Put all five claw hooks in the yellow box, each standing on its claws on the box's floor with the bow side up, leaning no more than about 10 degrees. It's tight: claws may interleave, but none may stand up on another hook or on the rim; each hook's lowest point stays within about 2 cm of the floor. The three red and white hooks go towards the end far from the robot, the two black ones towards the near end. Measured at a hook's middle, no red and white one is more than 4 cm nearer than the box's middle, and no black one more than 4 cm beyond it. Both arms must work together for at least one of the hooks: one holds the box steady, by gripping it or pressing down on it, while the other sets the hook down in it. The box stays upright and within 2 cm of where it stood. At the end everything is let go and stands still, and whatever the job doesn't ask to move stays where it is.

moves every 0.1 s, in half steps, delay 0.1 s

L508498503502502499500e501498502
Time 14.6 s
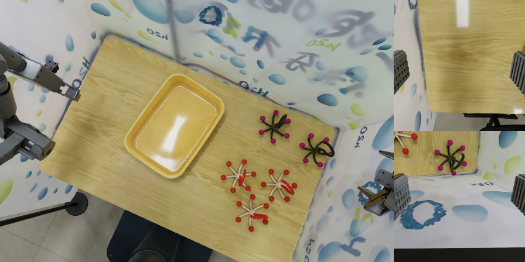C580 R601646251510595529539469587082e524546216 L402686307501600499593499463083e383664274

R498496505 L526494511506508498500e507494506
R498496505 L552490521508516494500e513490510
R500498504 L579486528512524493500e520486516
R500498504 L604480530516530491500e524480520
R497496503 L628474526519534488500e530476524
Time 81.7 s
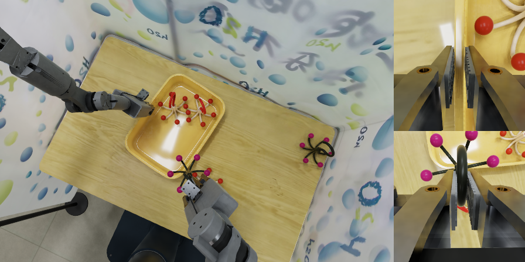C580 R501671245482593531565488575008e500531185 L457727309515597522584500445009e420578300

R602500594528530479493e512514534
R597498565519528479493e512512528
R564500534510518487493e508508518
R523500512503506497493e503504507
R505500502
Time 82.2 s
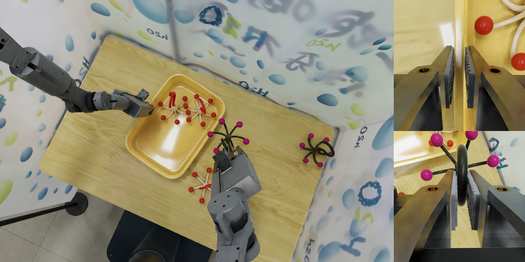C580 R523670264505587550575464555008e503533192 L457727309515597522584500445009e420578300

hold
hold
hold
Re497502499
R503500503502502499493e497502499
R507498506503506501493e501500502
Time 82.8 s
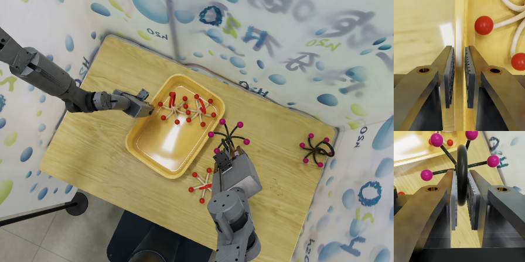C580 R523670264505587550575464555008e503534192 L457727309515597522584500445009e420578300

R510498509503508501493e504500505
R514498513504508500493e506500508
R515496515505510502493e508500510
R522496517504514505493e509502511
R527496519506516504493e510502513
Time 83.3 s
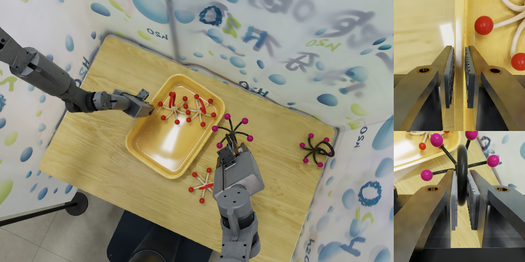C580 R527669267508585552580463547008e504534194 L457727309515597522584500445009e420578300

R530496520507518501493e513502514
R534498518505520502493e513502514
R538498519505522502493e513504516
R545498518505524502493e514504518
R547500515503524503493e517504519
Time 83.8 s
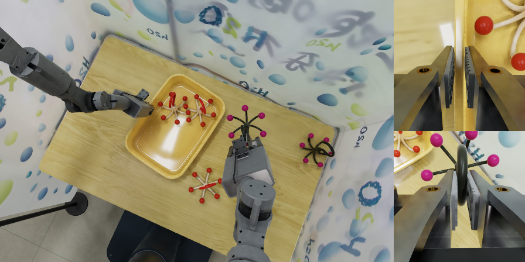C580 R536668273517582555588463529008e508535198 L457727309515597522584500445009e420578300

R550500511503526503493e517504519
R553502508503528503493e517506519
R554504505503528503493e519506520
R555506503503530503493e519506520
R556510500502530504493e522506521
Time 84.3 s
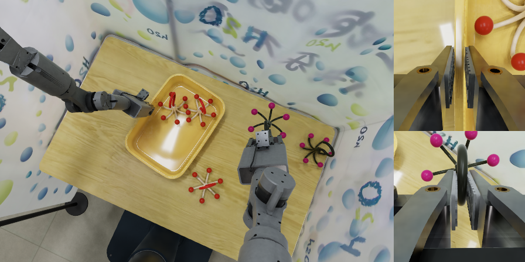C580 R550669275529581551593464503008e512536203 L457727309515597522584500445009e420578300

R557512496500530504493e524506520
R556512489499532507493e521508519
R554514488499532507493e519508518
R551516487499534507493e517512519
R548518484497532508493e519512518
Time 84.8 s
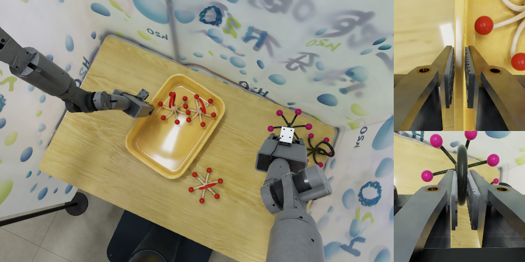C580 R565672274539583541592469475008e519538209 L457727309515597522584500445009e420578300

R543518484498530510493e521510519
R539520484498530512493e521510519
R535520485498530512493e521512519
R531520487499528513493e523512519
R529518492501526513493e523512519
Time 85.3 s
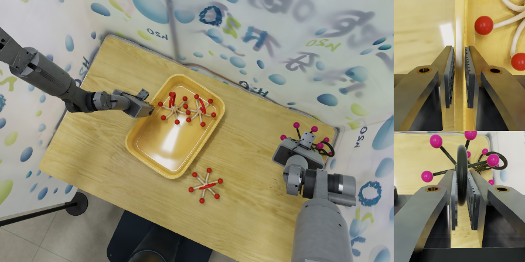C580 R575678268540588526584477450008e525541214 L457727309515597522584500445009e420578300

R527518493501526513493e522512517
R523518493502524514493e522512517
R523516499504524514493e521512515
R522516501504522514493e521512515
R519514505504518514493e521512515
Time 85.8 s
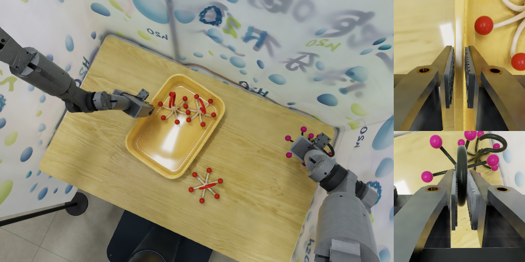C580 R581682267533592519572489431008e531544218 L457727309515597522584500445009e420578300

R518510507505518511493e518512512
R519510509507518510493e518510512
R520508511507516510493e517510510
R520506511507514510493e515510511
R518504512508512508493e515508509
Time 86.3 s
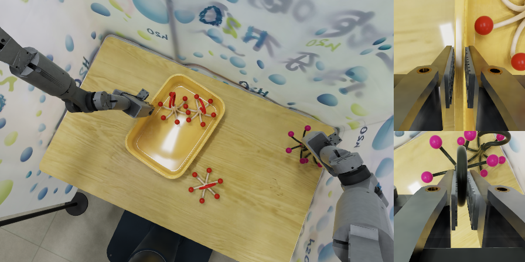C580 R586685270525595519560500420008e536547222 L457727309515597522584500445009e420578300

R518502512507512506493e514508507
R515502511507510506493e511508506
R515502511507508506493e511508506
R513502510504508505493e509506505
R512500508503506503493e506504504
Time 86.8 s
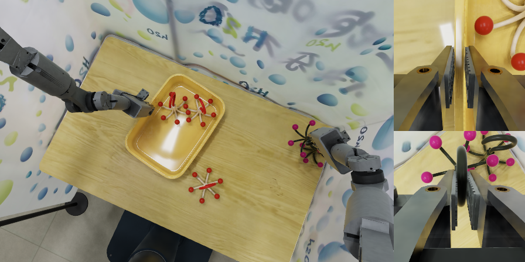C580 R590686273521595523552509415008e539549224 L457727309515597522584500445009e420578300

R509498505e503502503
R505500502e503502501
Re500500500
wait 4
R509502496e511496500
R522504486e525494503
